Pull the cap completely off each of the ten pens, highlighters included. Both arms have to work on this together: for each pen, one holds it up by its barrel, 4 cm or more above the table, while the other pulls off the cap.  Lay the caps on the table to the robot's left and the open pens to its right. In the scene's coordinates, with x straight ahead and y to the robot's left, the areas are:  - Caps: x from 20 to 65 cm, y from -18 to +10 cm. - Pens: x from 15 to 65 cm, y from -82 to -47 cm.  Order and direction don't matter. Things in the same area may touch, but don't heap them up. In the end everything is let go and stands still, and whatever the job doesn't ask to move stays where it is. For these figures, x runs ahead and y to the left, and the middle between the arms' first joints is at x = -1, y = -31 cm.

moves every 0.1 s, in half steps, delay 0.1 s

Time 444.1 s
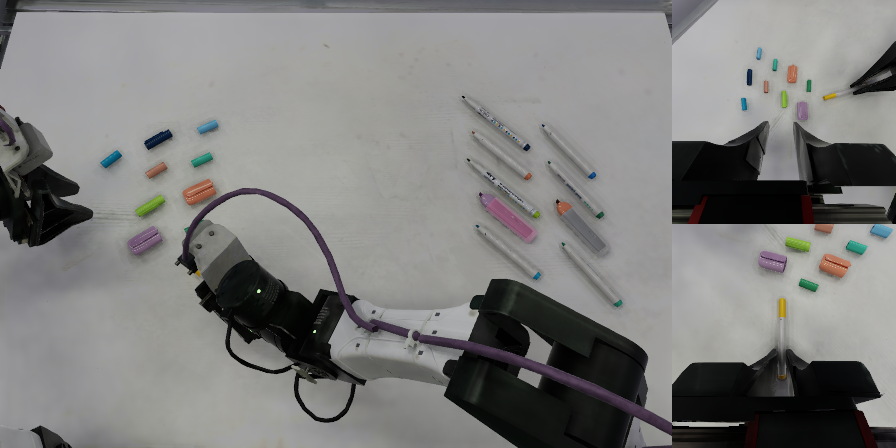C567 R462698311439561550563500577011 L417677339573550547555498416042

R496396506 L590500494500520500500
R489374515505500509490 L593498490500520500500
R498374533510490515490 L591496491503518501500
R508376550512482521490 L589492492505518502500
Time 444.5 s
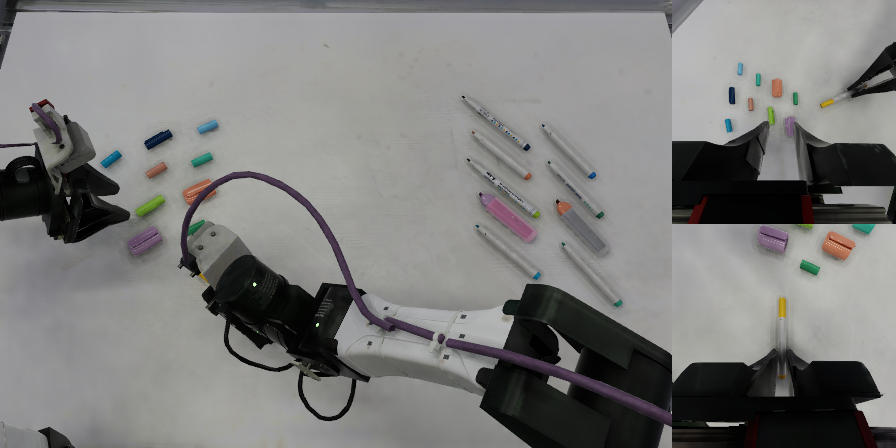C567 R467695307445570545562499579011 L431677338579549537544496410042

R524390564514470525490 L587494492505518502500
R538410565516464524490 L586494495503516503500
R544430554515456522490 L584496496503516503500
R540434549517450521490 L584498496504516505500
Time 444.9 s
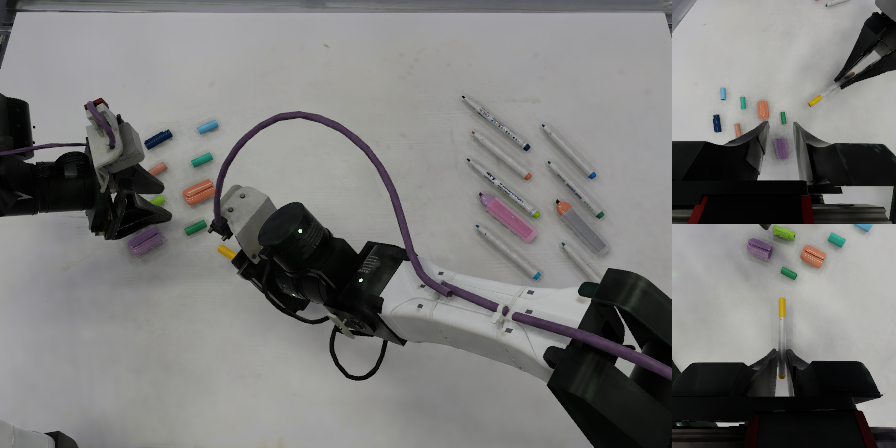C567 R477689315440570538555502583011 L445676337583548527533496406042

R536430548517448523490 L584500496504516505500
R534424551520446524490 L582500496504516505500
R539426552519446523490 L584500500503516503500
R541430551521444522490 L583500505503516503500
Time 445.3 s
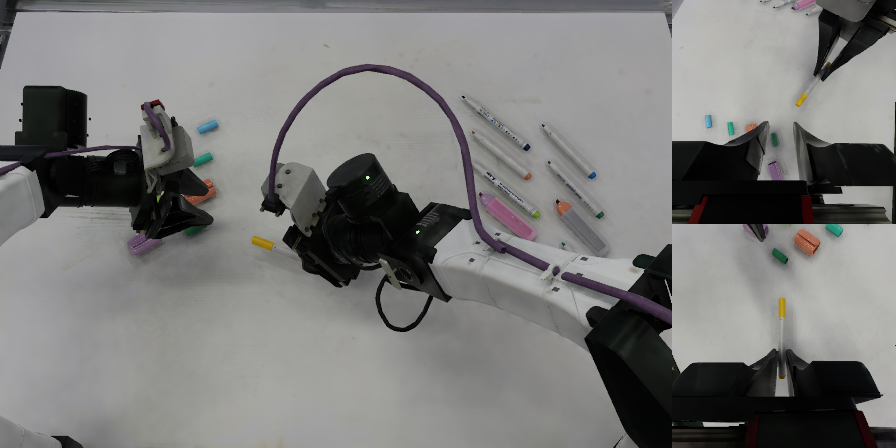C567 R489688321432570523539507592011 L459676335586549517522496402042

R542428553521444522490 L583500509506516504500
R536424561524446523490 L584500513506516504500
R537428563526452522490 L583498511508516503500
R544446558522456517490 L586498512505516502500
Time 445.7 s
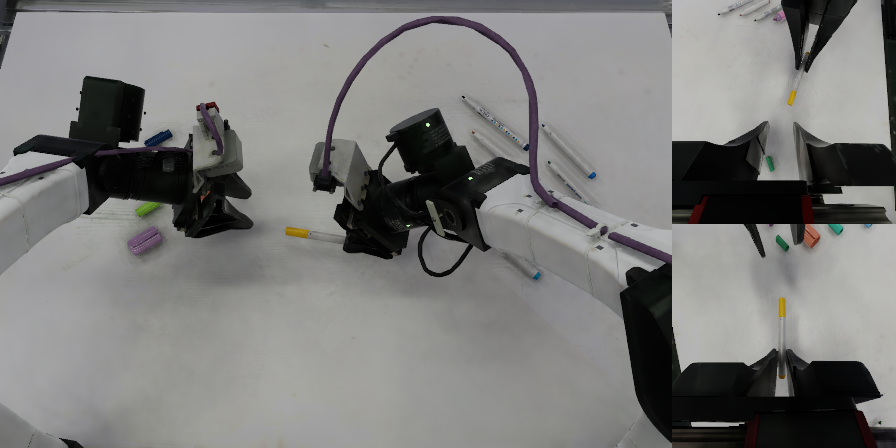C567 R500686326427568510522509597011 L471676334587549508512495401042

R537460546518464514490 L583500511505514502500
R522462541518470514490 L577500511505510502500
R504462533518476514490 L558502512507506502500
R490460530520482514490 L547504512507502502500
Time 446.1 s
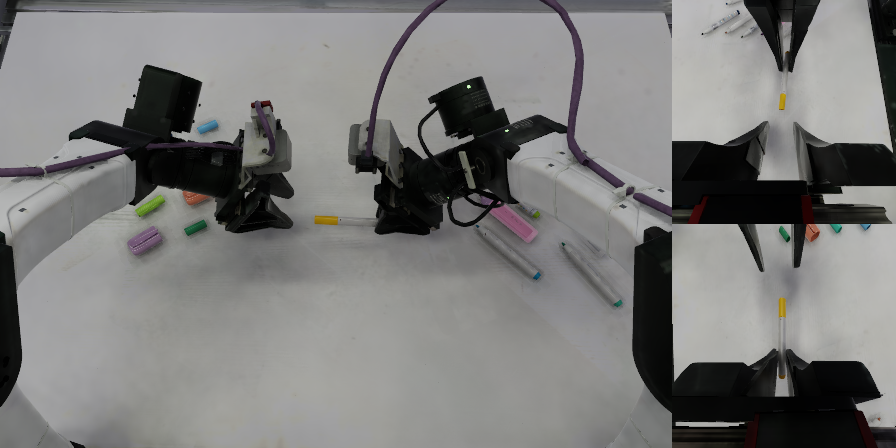C567 R511684331424565501509509599011 L484676334587549499501495400042

R482460531520486514490 L540504515507498502500
R479460534520492514490 L536506516507498502500
R478460538520494514490 L536504516507498502500
R477460541519496512490 L531502518509496501500
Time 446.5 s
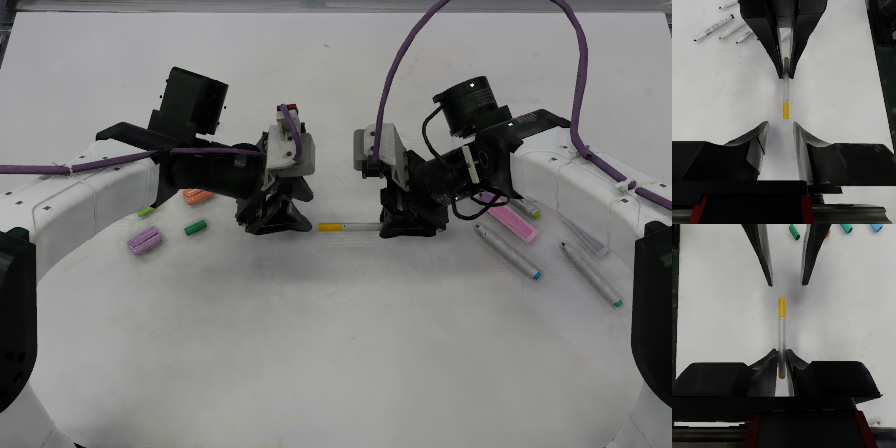C567 R512684330424565495503510599011 L491678334587549496499494400042

R478460543519496512490 L522500517509496501500
R480464538519496512490 L519500516509496501500
R486478525514498508490 L520502514509496501500
R492492514508498505490 L523504515507496502500
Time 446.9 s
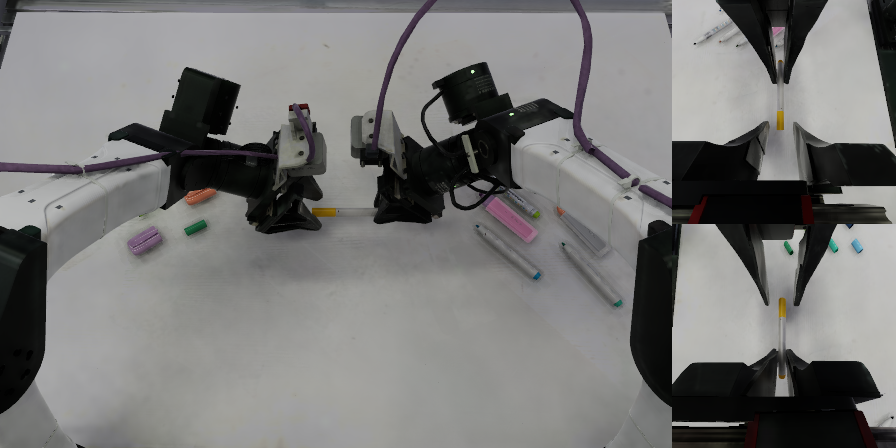C567 R510680333421562498501504600011 L493678334587549496499495400042

R497496510 L524504512507498502500
R498498505 L520502514507498502500
L514498514509496501500
L510496515509496501500
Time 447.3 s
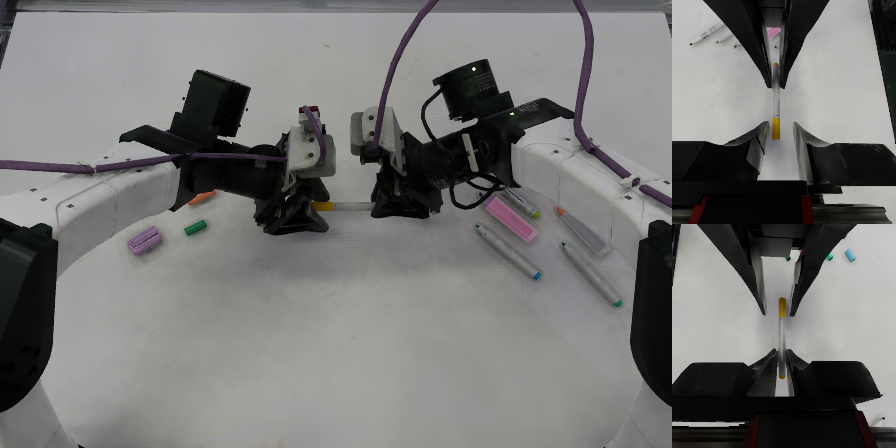C567 R509679335420560499500501600011 L496679334587549496499494400042

L508496514509496501500
L507496512509498501500
L507496512509498501500
L506496510508498499500
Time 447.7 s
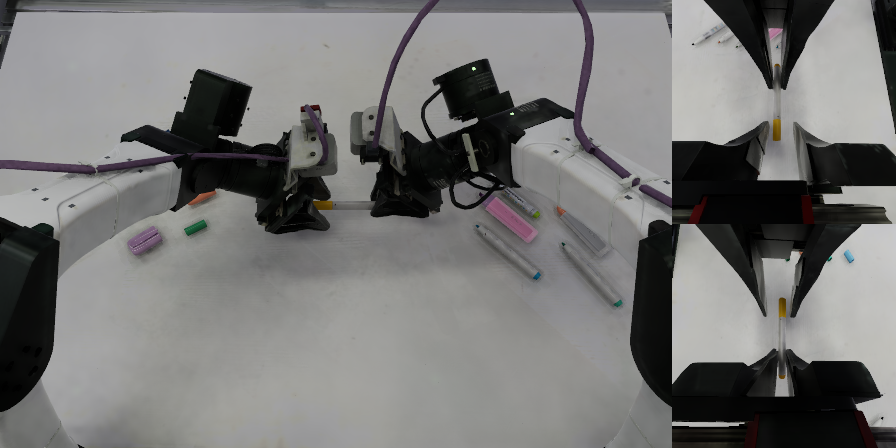C567 R509679335420560499500501600011 L496679334587550497499495400042

L505496509506498500500
L502496506
hold
hold
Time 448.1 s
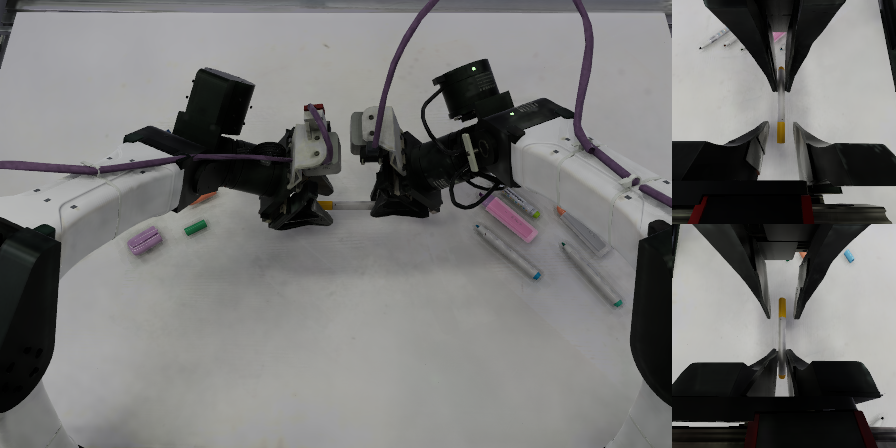C567 R509679335420560499500501600011 L497679336587550499500499400042

hold
hold
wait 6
L499500496500500500460
L499500496500500500460
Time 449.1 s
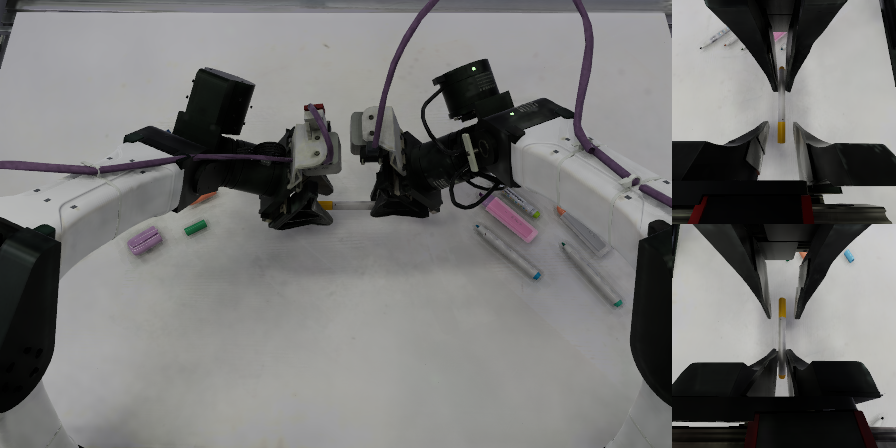C567 R509679335420560499500501600011 L497679336587550500500499400036

L499500496500500500470
L500500500500500500490
L500500500500500500490
L498500501500500500490
R514506497495502498490 L487504501499500503490
R529510497493504494490 L476506498497498503490
R552518497488508490490 L454516498493496509490
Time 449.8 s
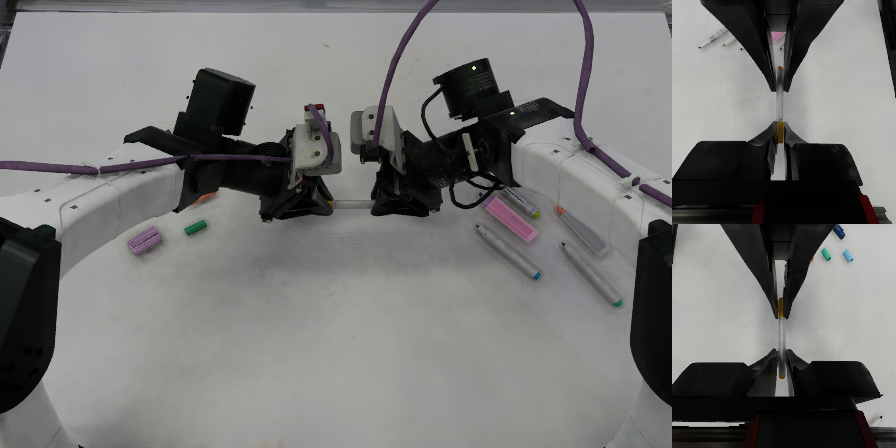C567 R509679335420560500500500600011 L497679336587550499500498400011

R578528496482512486490 L432524496488492513490
R603530499481514484490 L409528496482490515490
R626534499480514480490 L384534499479486519490
R648538495484522476490 L361538500477482519490
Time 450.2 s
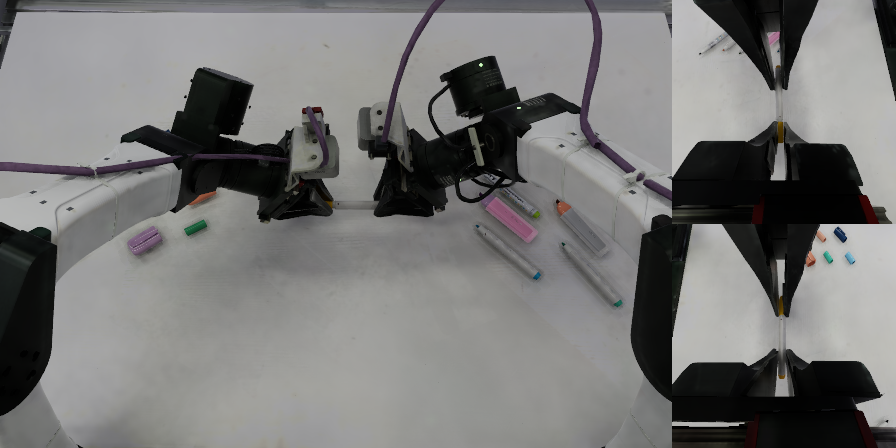C567 R513679335420559498501506600011 L493679336586550498499498400011

R621526482492518486491 L384522488487488511490
R587520454500524494491 L412516467495486504490
R572518432506532498490 L420514460500478500490
R571510434513544499490 L421518462505468496490
